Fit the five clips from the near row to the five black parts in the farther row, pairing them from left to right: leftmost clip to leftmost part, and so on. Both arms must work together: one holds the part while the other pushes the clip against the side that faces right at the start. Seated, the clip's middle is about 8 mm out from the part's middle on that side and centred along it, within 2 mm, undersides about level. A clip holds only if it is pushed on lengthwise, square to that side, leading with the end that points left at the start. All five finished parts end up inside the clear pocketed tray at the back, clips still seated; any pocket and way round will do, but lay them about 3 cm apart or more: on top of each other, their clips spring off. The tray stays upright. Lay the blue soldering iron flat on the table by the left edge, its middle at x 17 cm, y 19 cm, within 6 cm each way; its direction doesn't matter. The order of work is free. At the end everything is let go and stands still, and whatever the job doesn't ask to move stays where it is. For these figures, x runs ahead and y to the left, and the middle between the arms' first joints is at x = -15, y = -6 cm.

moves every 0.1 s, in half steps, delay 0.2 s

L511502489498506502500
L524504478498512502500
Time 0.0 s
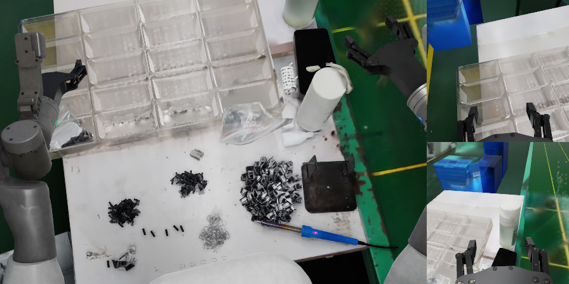C575 R563701354457527586589499545072e574729233 L425736353496557582600499505072e429726225

L553510454494524504500
L575516434493534509500
L586518421493540511493
L590520417491542511493
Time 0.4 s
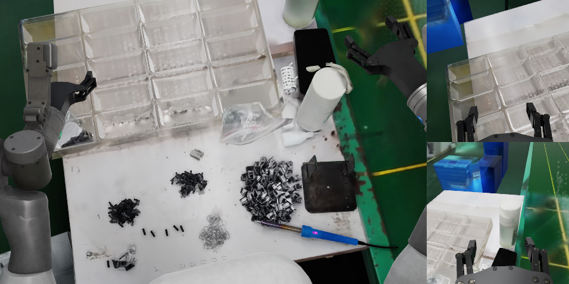C575 R563701354457527586589499545072e574729233 L437738343510560580599503485071e422724218

L592518415491542511492e430462457
L592518415491542511500e431456465
L590520417493544513495
L596520416493544511500
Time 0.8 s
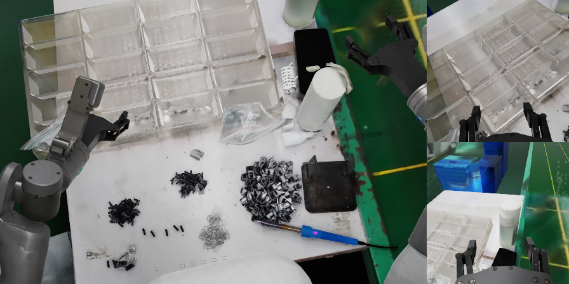C575 R563701354457527586589499545072e574729233 L456741326528566570589509456062e410718210

L594522420491542511495
L599520426491544511500
L601522432493544511495
L603524436493544511500
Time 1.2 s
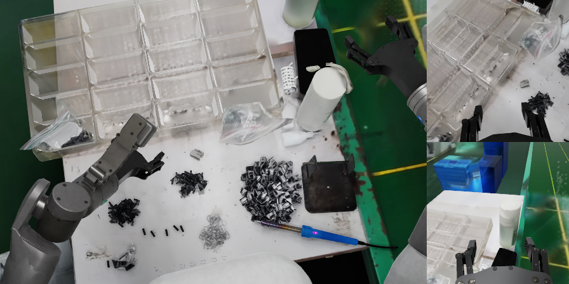C575 R563701354457527586589499545072e574729233 L476746310543572554570511430057e403712213

L606526440491544511494e498484574
L608526447493544511500e509488588
L609528451493544511495
L611530453491542511500
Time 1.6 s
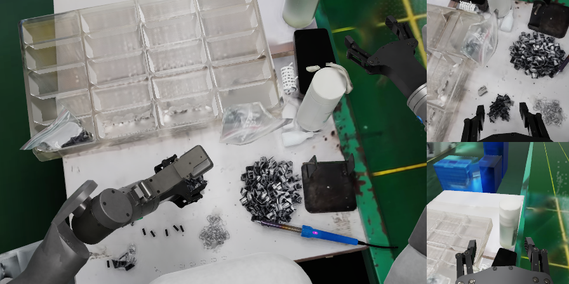C575 R563701354457527586589499545072e574729233 L495751299551578537547511412051e404710224

L611530457493542511495
L609530457493544511500
L609530457493544511494
L607530460493542511500
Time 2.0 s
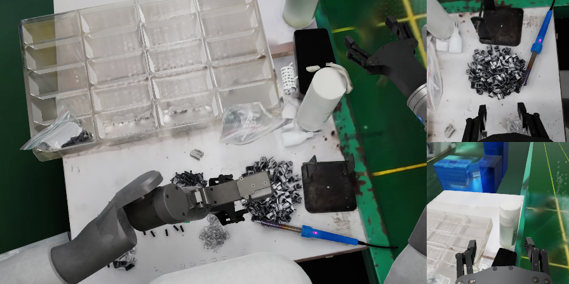C575 R563701354457527586589499545072e574729233 L521758288553584512513506401045e417709246

L603530460495540510495
L597530462495538510500e597464581
L568522473497528508500e573466559
L539514489498518506500
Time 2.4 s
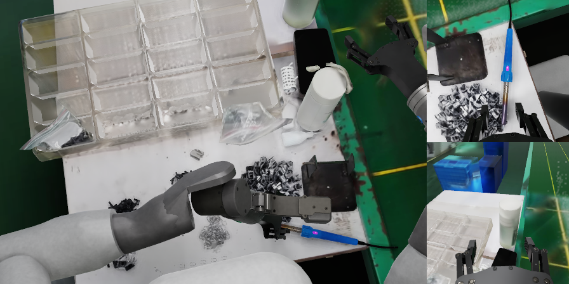C575 R563701354457527586589499545072e574729233 L542764279549587494485501401039e431705261

L518508495498508504500
L506502500
hold
hold
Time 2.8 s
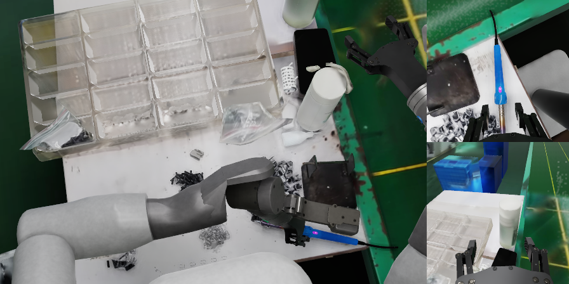C575 R563701354457527586589499545072e574729233 L545765278546588491480500402039e439703266

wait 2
L508512497
L516522495
L527536492500500500495
L537548491500500500495
L531542492
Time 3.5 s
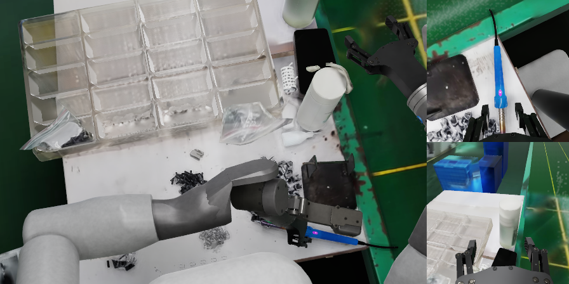C575 R563701354457527586589499545072e574729233 L548769277546588491480500402038e442704265

L519532492
L514526497
L514526497
L512520499
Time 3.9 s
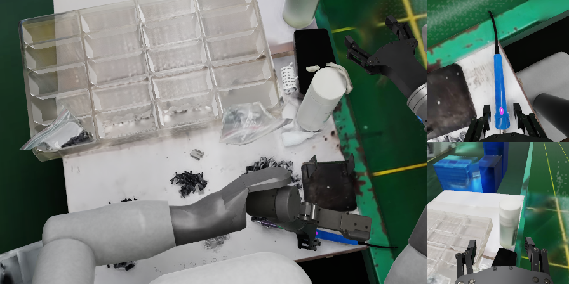C575 R563701354457527586589499545072e574729233 L553776276546588490480499402035e447707264

L508514497
L504506500502500498465
L502502500502502498465
L500500500500502500479
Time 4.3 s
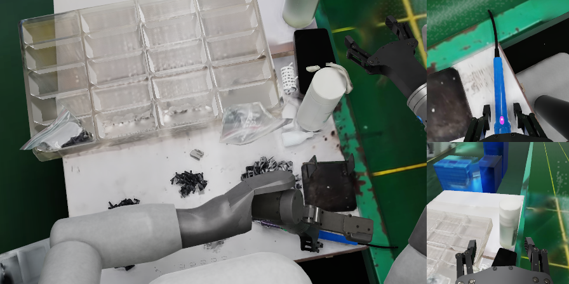C575 R563701354457527586589499545072e574729233 L555779276546588490480500402019e449708263

L500502500500500500483
L500502502500500500483
L500500500500500500483
hold
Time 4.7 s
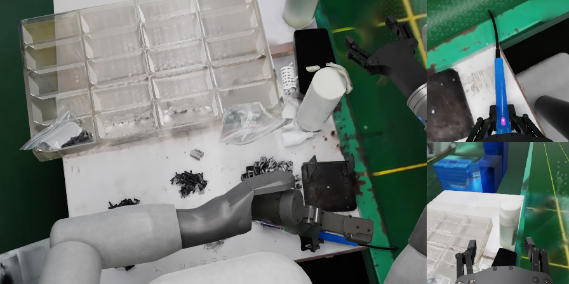C575 R563701354457527586589499545072e574729233 L555779276546588490479500402018e448707263

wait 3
L498484500
L494466500
L478438506
L461422511502504498490
L430436524502518498490
L404458532500530500490
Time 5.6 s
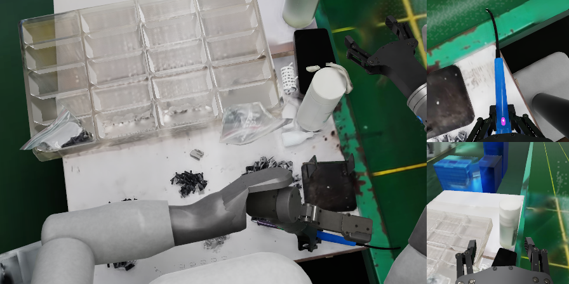C575 R563701354457527586589499545072e574729233 L548768276546588488476499403018e440701266

L383476541502532502490
L379482542502532502490
L375486542502532502490
L375484542502532502490
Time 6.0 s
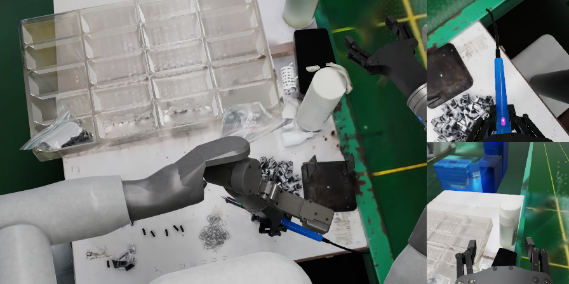C575 R563701354457527586589499545072e574729233 L528763281542588477455498411018e427690269

L372488536502530502490
L372490532502532502490
L369496522500532502490e453442486
L371500516500532502490e457440487
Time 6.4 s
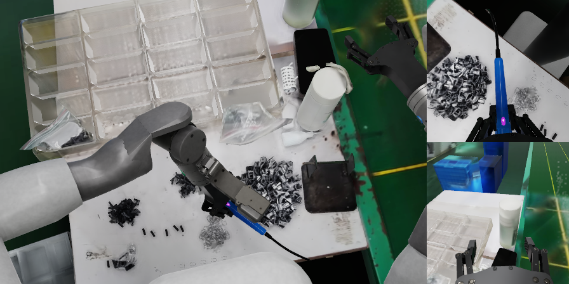C575 R563701354457527586589499545072e574729233 L502760287535588468434499425018e414680267

L366506506500532504490
L369510498500532502490
L371516488500532502490
L372518482500532502490e466466475
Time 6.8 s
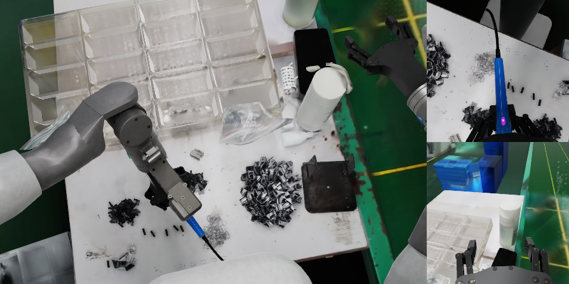C575 R563701354457527586589499545072e574729233 L475761288525588460417498444018e405671262

L376518478500532502490e470462476
L372518480500532502490
L386528481498528502490
L400536482498524502490
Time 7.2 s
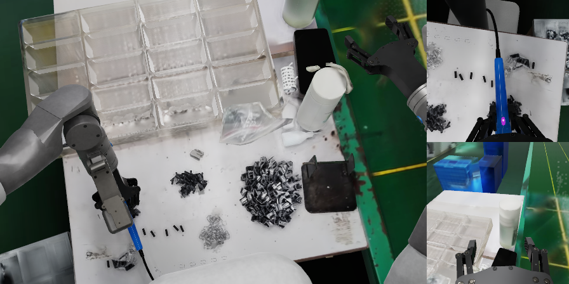C575 R563701354457527586589499545072e574729233 L447766283512588455405498469018e399668257

L439548485498512500490e500500500
L469558492e511502513
L486544497
L494532496
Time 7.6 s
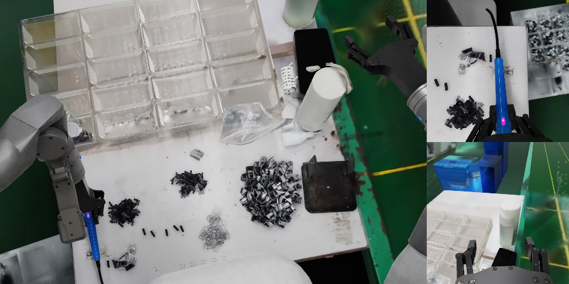C575 R563701354457527586589499545072e574729233 L436775281509588454403497476018e397668255

L500520498
L502512500e511488513
L502504502e509482513
L494500500
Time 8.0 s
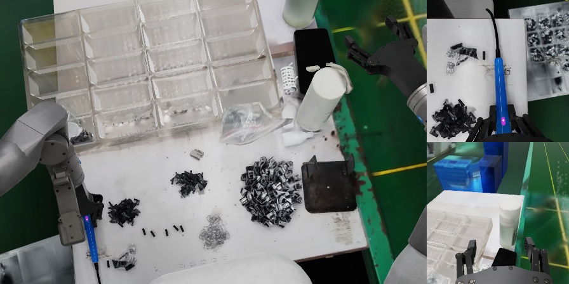C575 R563701354457527586589499545072e574729233 L435779281509588453403498476018e399670257

L496500500
hold
hold
L498500500502500500515
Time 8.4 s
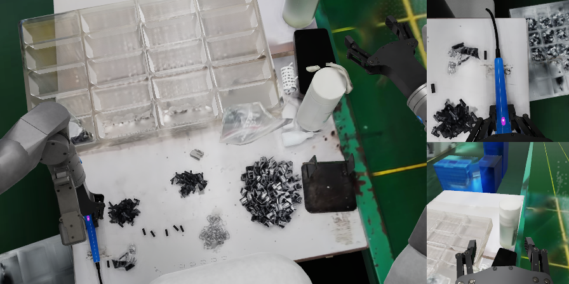C575 R563701354457527586589499545072e574729233 L435779281509588453403497477018e400668258

L498500500502500500515
L500500500500500500512
hold
hold
hold
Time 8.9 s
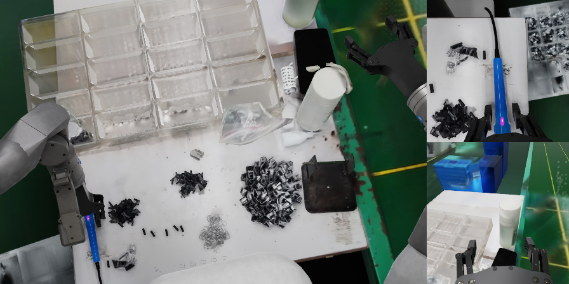C575 R563701354457527586589499545072e574729232 L435779281509588454403497477031e400667258

hold
R491508489500496500500 L499484508
R482516477500492500500 L497470516
R462534453498482498493 L499464516506514498500
R447548434498476498493 L505464510510530495500
R438560421496472498490 L518464503513542491500e494468494
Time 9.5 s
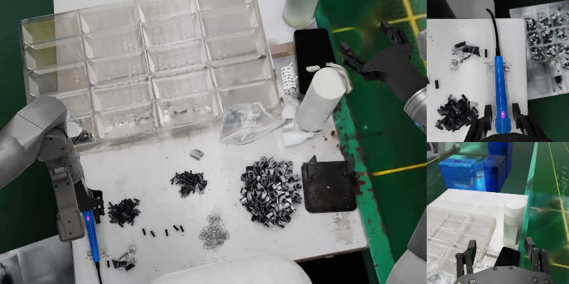C575 R557705347449527582585498553068e575728225 L434774283506589455401498484031e399664258

R433564415496470498494e529480411 L528464502517550489500e491472491
R433564413496470496491e539472413 L528476494515550489500
R433570411496470494494 L532490494513546489500
R431564411496468496491 L537502489513548487495
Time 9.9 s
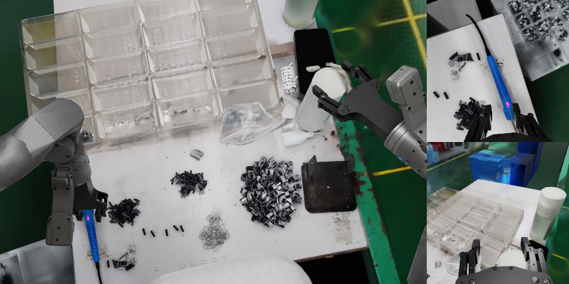C575 R543717330433529569571497570058e578725211 L438769284497594465402504519031e398663256

R431564413496468498494e538466445 L545506486515552487495
R433564415496470498491e546464452 L549510482515552487495e491524487
R433570411494468496493 L551512480515554487500e498508496
R433564411496468496491 L547510480515554487500
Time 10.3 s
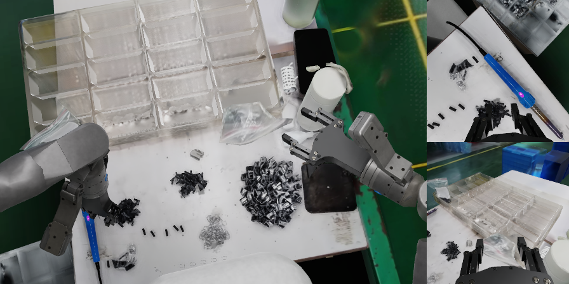C575 R529729312420531551553496585047e583719200 L446771282494598479417506556026e396667253

R433564411496468496494 L546512476513554489500
R431562411496468498491e533480489 L546512478513552489500e502498504
R431562413496470498493e536482497 L549512480513554487500e509478515
R431564413496468496491 L539510483511546491500
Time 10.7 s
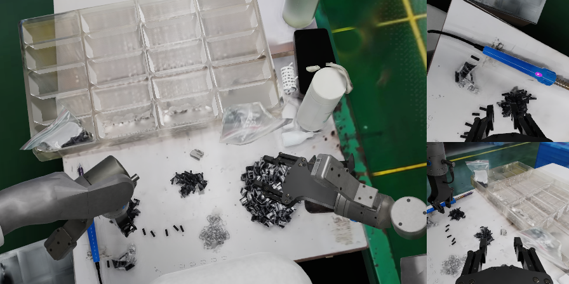C575 R516740297412533534535496594038e588716196 L455773280495600492442504582025e396667253

R431562413496468496494 L529508484510538493500
R432562421496468498491 L517504489506522496500e514468519
R430562425498468498494 L503500492e513470517
R433562433498470498492e507518542 L496498502
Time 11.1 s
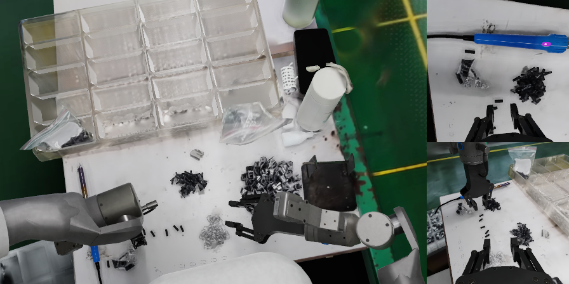C575 R502753279407536512512498599028e591715198 L461775277500600499466501594025e398664256

R433558437498472498494e504520546
R437562443498472498492
R436558447498474500495
R451544464500480498495 Le509484509
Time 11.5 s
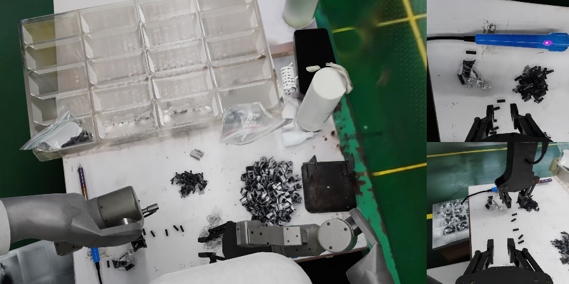C575 R487768264408537490489500599017e590720206 L461775278500600500467500594025e399660258

R468526476500486500500 Le509484509
R485512491e502506520
R494504498e507500511
hold
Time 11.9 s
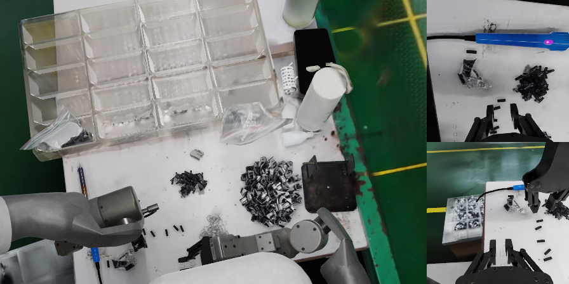C575 R481772260409537482481500598014e587722211 L461775278500600500467500594025e400659258

hold
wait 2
R502512502 L502510500
R502522502 L502520500
R502514502 L498516500
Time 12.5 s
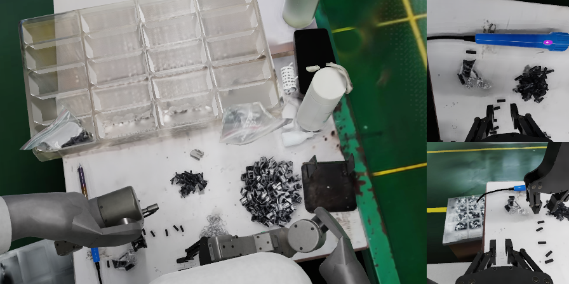C575 R482774260409537482481500598014e588723212 L461776278500600500467500594025e400660259

R500510502 L498514500
R500514502 L500516500
R500514502 L500518500
R498510502e507500510 L498514502
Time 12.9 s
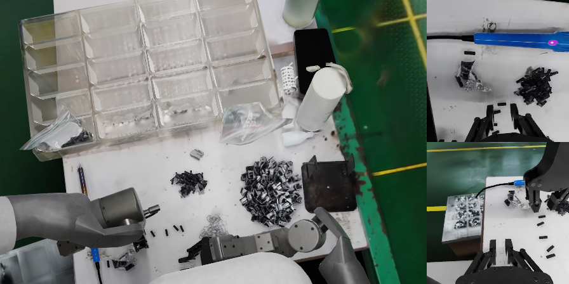C575 R482777261409538482481500598014e587723213 L461778277500600500467500594025e401661260

R498510502e507500510 L498512502
R502514500 L498514500
R500510500 L498510500
R500504500 L498508500
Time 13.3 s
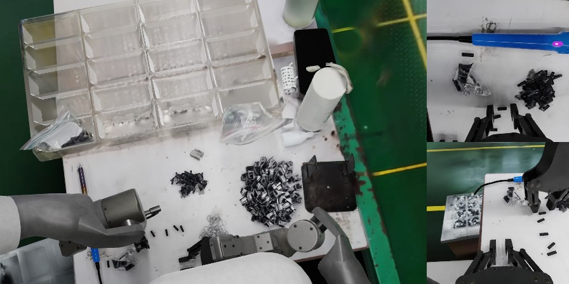C575 R482779261409537482481500598014e588723215 L461781278500600500467500594025e402663260

R498502500 L498506502
L498504500
hold
hold
